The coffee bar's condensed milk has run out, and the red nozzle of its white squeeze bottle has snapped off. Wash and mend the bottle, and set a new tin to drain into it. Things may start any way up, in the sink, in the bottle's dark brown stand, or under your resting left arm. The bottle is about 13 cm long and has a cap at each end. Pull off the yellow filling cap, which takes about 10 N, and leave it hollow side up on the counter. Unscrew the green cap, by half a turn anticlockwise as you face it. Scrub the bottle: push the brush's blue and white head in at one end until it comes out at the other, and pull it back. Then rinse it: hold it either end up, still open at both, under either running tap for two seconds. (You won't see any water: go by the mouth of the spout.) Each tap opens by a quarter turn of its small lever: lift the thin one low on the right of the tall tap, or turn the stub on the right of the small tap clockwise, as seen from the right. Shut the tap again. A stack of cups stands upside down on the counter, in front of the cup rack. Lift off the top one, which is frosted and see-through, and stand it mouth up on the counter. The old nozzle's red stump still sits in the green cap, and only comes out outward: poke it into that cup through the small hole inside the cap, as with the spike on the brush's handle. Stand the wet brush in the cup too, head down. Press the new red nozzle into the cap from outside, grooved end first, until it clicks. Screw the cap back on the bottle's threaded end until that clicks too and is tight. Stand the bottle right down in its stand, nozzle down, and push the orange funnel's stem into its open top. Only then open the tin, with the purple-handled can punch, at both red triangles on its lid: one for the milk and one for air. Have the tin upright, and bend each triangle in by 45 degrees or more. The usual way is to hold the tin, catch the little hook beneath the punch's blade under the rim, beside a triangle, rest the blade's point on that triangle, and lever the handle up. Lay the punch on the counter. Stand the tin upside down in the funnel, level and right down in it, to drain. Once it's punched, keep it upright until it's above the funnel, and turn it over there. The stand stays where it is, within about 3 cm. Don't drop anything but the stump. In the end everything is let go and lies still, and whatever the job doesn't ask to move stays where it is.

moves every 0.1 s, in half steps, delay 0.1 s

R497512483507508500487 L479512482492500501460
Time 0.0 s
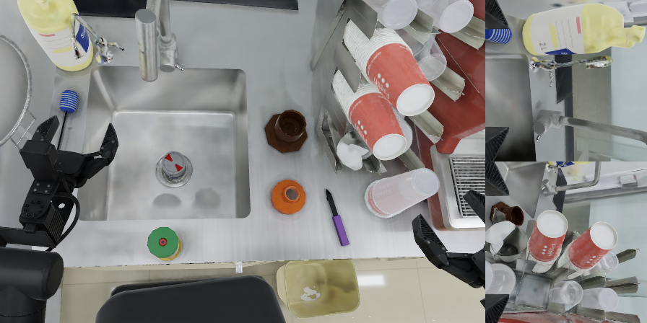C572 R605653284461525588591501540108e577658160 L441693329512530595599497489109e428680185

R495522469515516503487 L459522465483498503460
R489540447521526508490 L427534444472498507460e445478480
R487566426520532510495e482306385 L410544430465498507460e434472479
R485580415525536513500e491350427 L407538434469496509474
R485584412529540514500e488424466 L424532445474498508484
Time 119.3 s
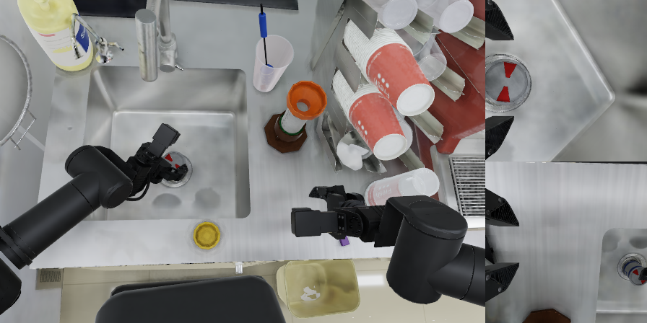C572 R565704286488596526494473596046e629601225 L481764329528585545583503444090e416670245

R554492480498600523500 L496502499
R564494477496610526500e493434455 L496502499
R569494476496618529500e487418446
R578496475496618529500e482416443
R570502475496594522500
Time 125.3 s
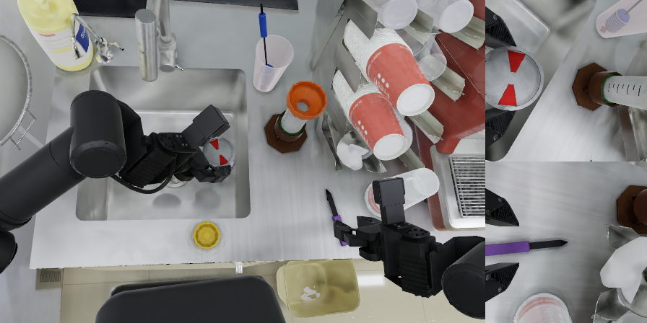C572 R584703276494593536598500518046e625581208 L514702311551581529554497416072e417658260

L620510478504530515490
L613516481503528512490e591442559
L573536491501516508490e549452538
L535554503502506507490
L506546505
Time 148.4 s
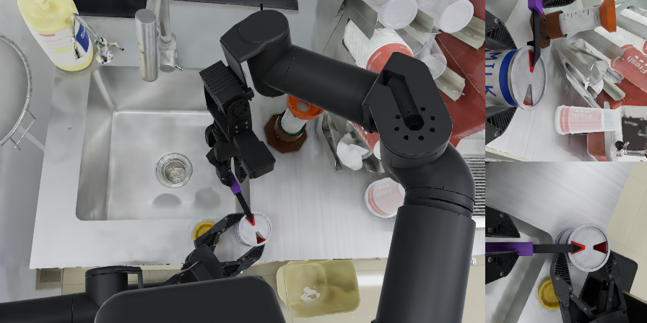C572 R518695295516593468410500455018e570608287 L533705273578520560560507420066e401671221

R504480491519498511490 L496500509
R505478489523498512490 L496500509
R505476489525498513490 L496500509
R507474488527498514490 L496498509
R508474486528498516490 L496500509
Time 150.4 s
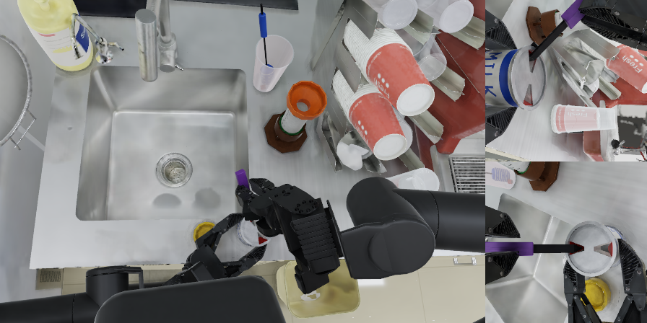C572 R522678288477586546411500455018e620605251 L533704273578518559559507420066e401671221

R502506487 L490512510
R502506487 L490512510
R504506488 L490512510
R502506487 L490512510
R502506487 L490512510
R502506487 L490512510
R502506487 L490512510
R501506496494502495490 L490512510
R498506503490504493490 L490512510
R491508516481500489490 L489510512
R487510525473500486490 L490508510
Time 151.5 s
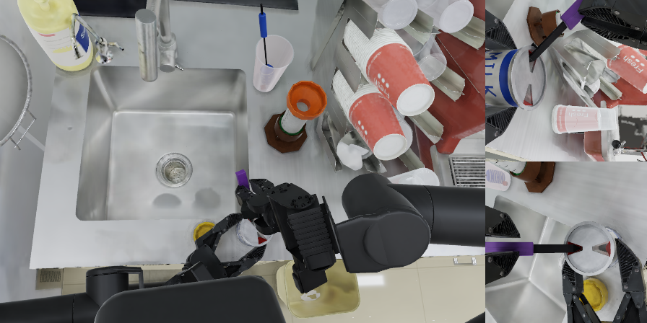C572 R522680288480589542410500457018e618604254 L533704273578518560559507420066e401671221

R490502520484500491490 L491508509
R495494511 L494508508
R498486503 L496508502
R498480503 L497508500
R498468503 L497512500
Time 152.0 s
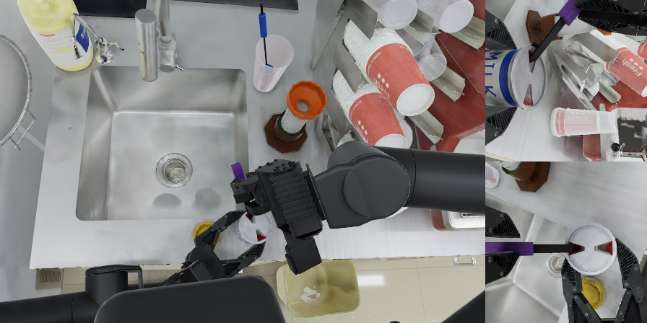C572 R521679291485593533410501457018e612600262 L533703274578518561560508421066e401671221

R498462503498498499490 L494516501
R497468508497500498490 L497508500
R499474509 L498506499
R514488508495522511490 L498506499
R530500507489546522490 L498506499
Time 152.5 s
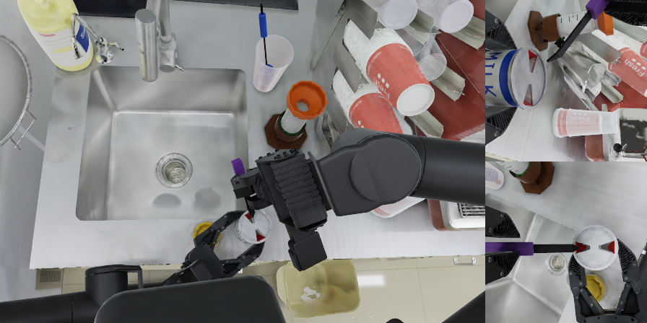C572 R520673291486594530410501457018e611597262 L532704274577519561560508421066e401671221

R552510503480574535490e571534399 L498506499
R564514500474592546490e575542369 L498506499
R568518502471598546490 L498504499
R561524498468598544490 L498504499
R554538494465596541490
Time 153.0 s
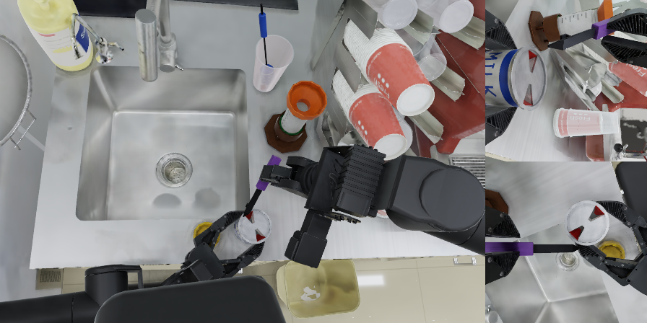C572 R533674293474593526409468525018e627606237 L532705274577519561560508421066e401671221

R549546491462594542490
R545552489458594541490
R543556489456592540490
R541558488460590535490
R545560489462592532490
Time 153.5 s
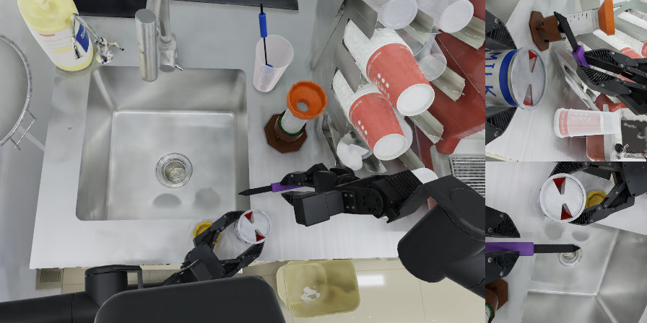C572 R545688291458588521489471595018e631613217 L532705274577519561560508421066e401671221

R548558485469592522490
R552556483471592513490
R552554476476590502490e495536489 L485466538497502498490
R560556475479594495490e496534495 L472434576495502496490
R552560469480588493490 L464404607501498496490
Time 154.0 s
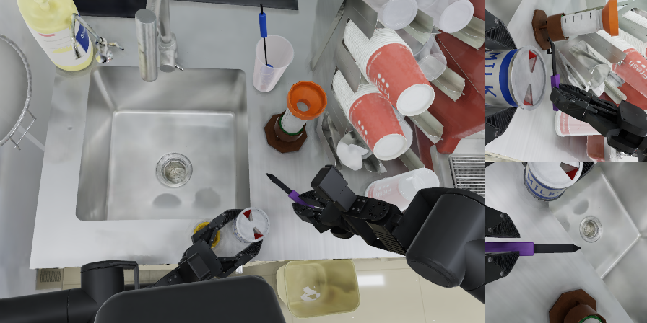C572 R557702287467589532567498575018e630617212 L530703278578521559559505420066e399669223

R555570466480586490490 L469402601498500496490
R537572470483552493490 L483404599500502497490
R514568478491514496490 L494404600502500497490
R503540492 L515406595504500495490e523498549
R500524490 L532408592505500494490e542508555
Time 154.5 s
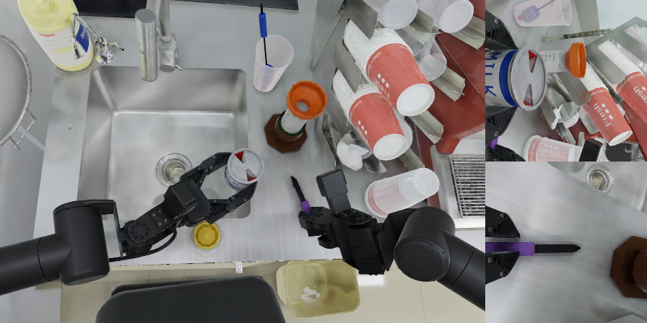C572 R565716283486593534593500538018e630618216 L525684300579522558559500419066e394661234

R500510497 L550412591505500494490
R502508494 L563416590505500496490
R502506494 L572416585506500495490
R502504494 L572418585509498494490
R502462497500500500528 L575438574514500495490
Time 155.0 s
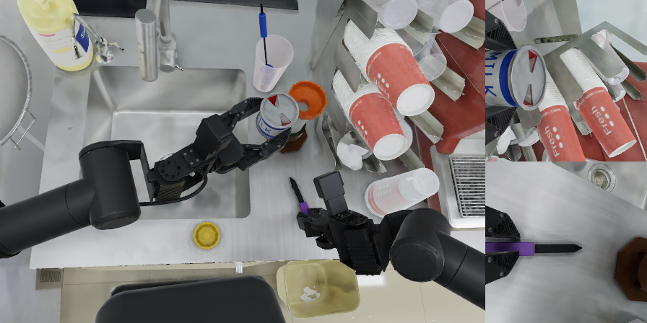C572 R565718283487593534593500538018e630618216 L540663323580517558559500419066e411662252

R502420497502500501528 L579452565520502497490
R494412532524506508524 L568470550533502509490e565490537
R493430554541510512510 L555476537546504519490e548480535
R488458551547514517500e457576372 L530482520569506538490
R488474558555516520500e440576365 L510484507592504554490
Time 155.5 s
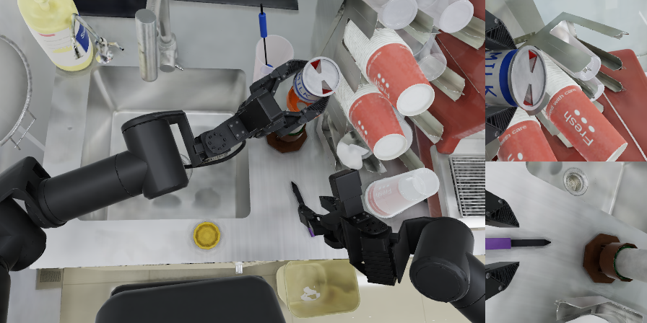C572 R565703288484585551594498534044e627626200 L556654337580506560555531423066e427658264

R480486545549514521500 L503484500597504561490
R483494530540512517500 L501486498596504562490
R485502517525508513500 L501486498597502564490
R493506510516506509500 L500490500597498564490
R498502506509504504500 L504492498597498564490e518434533
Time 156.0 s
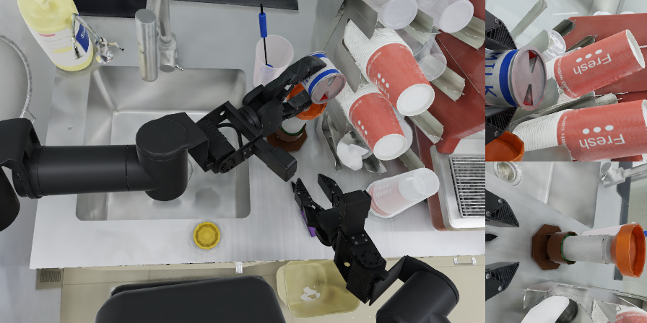C572 R562699299480558579597499525044e616638178 L556651338580499560519595476066e424641274

R497504500 L506492495597498564490e526436529
Re505496506 L500500500595492560490
Re507494508 L500502500596490558490
L502508497599488557490
L501510498600486556490e583458511
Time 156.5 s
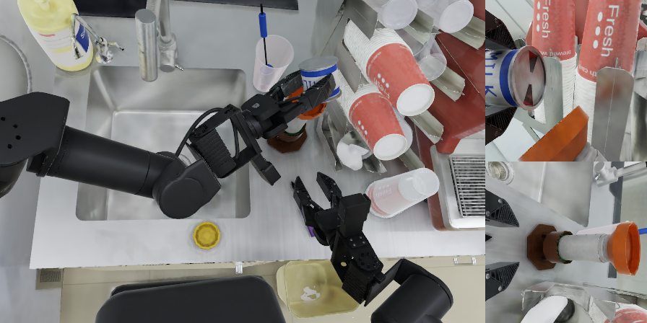C572 R562699301481554582597500523044e616638178 L557650337579489560461566564066e435624282

L501514498589488550490e546496501
L496516505581488545490
L496528509547492524490
L499536509512498507490
L501524498e489536492
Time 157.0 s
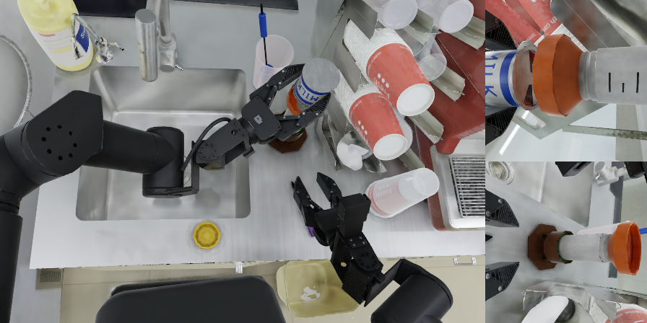C572 R562699300481555582597500523044e616638178 L556656337579480557441500581066e445623283

Le488520496
L498490506
L502492501
L502492501
L500492503
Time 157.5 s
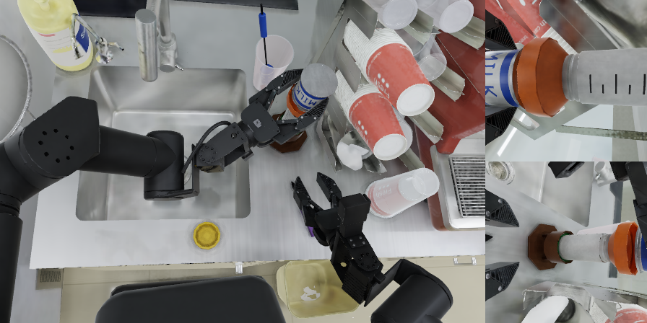C572 R562699300481555582597500523044e616638178 L557659337580481557442500581066e444627282

L499492502
L500492500
L500492500
L500492500
L502492501
L500492503
L499492502
L499494502
L499494502
L499494502
L499494502
L499494502
L502494501
L502496501
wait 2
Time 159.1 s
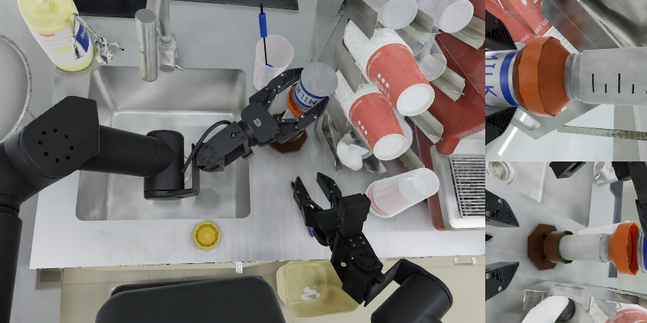C572 R562699300481555582597500523044e616638178 L557658337580480557442500581066e443627282

hold
L501504498
L501510496501498498490
L501518496
L501524496e479542487
L500524497e473546486
L494522505
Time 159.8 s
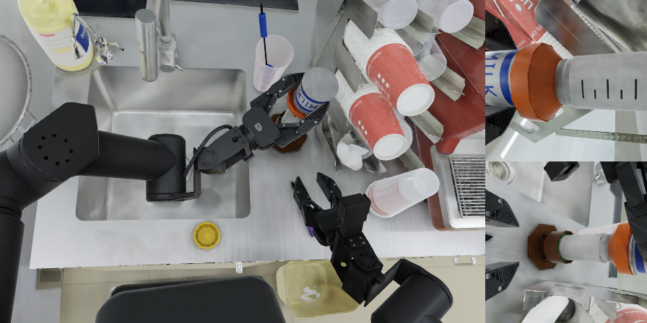C572 R562699300481555582597500523045e616638178 L557661336580479557442499581066e443632281

L498522503
L500522500
L501512498e488526489
L502506497e486520492
L496502502
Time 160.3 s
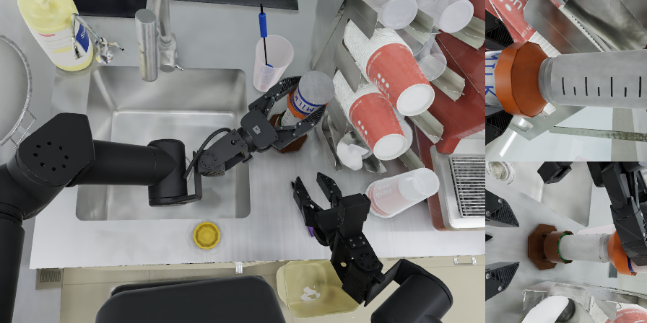C572 R562699300481555582597500523044e616638178 L557664336579479557442499581066e441638279

hold
hold
hold
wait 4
L500502500500500500526
L500502500500500500526
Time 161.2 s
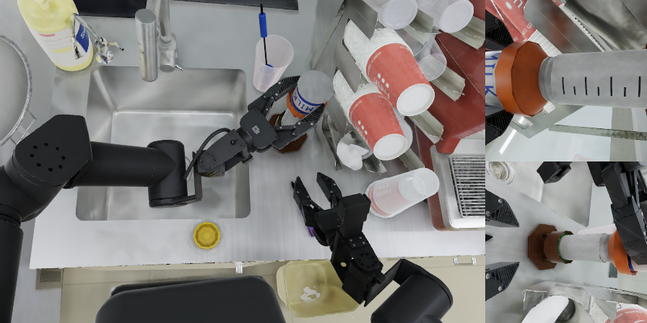C572 R562699300481555582597500523044e616638178 L557664336579479558441500581066e440639278

L500502500500500500522
L500504500499500502510
hold
hold
L499504502
